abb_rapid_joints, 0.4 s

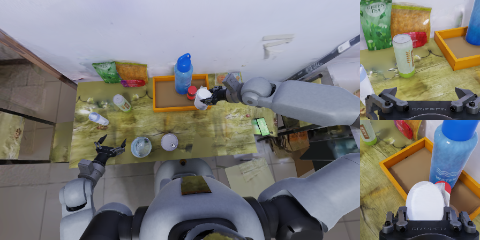R joints -123 -39 67 116 99 -25 0, 467 -119 239, 35 45 -82, 78 -63 -2, 56. L joints 129 -71 -75 -135 -27 30 32, 300 349 191, 78 -21 -59, -27 -96 -2, 102. Camera 160 34 957, 25 -3 -97, -8 -100 1
T_ROB_R: MoveAbsJ [-122.8,-39.2,67.1,116.1,99.1,-24.9,-0.5], vmax, fine, tool0;
T_ROB_R: g_MoveTo 56.1;
T_ROB_L: MoveAbsJ [129.0,-70.8,-75.0,-135.5,-27.1,30.3,31.5], vmax, fine, tool0;
T_ROB_L: g_MoveTo 101.8;

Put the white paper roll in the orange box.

T_ROB_R: MoveAbsJ [-121.7,-44.3,64.5,101.3,89.6,-21.5,-21.3], vmax, fine, tool0;
T_ROB_R: g_MoveTo 51.0;
